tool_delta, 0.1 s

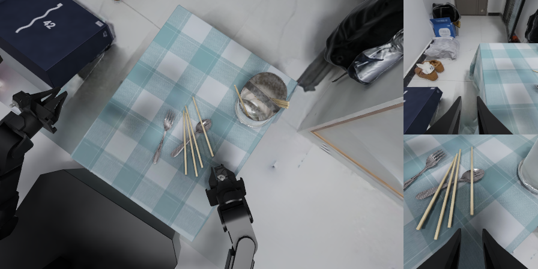R 47 865 -25, -22 69 69, 95 -1 31, 26. L -363 762 174, 51 37 78, 84 0 -55, 19. Camera 936, 0 100 9, 100 0 0

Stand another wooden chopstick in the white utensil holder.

R502502501500500500501 L500500500500500500501
